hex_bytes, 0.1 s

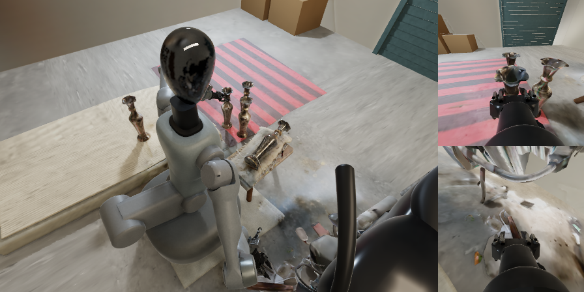R 272 1377 240, 59 67 -46, -32 -33 -89, 57. L 72 1176 1441, 75 51 42, 48 1 -88, 54. Camera 1479, 0 78 63, 100 0 0

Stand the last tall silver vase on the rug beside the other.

8008008008008008006798088037FE7F58017FD04B
